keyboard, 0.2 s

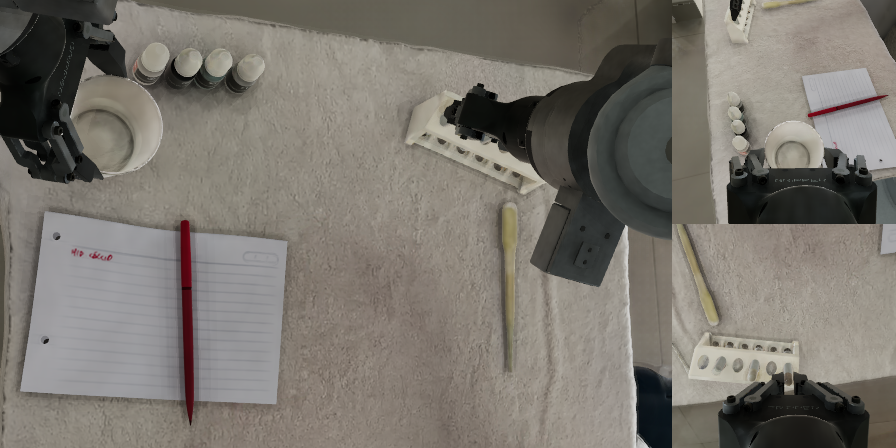R 381 635 201, 7 94 32, -98 1 20, 11. L 85 601 154, 49 87 -10, -20 0 -98, 69. Camera 700, 39 91 15, 92 -39 0

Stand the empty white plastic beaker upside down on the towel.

R> a1 w1 z15 L> d1 r7 k3 q4 l3 x11
